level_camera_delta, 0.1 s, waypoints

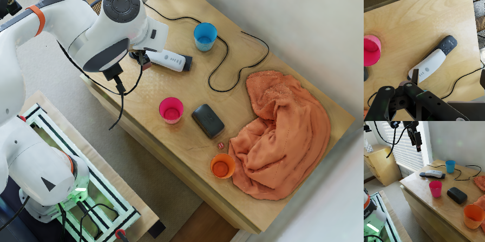R -128 1013 455, -4 98 19, -49 -18 85, 84. Camera 1281, 0 97 24, 100 0 0

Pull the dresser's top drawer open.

R540500470502500498499
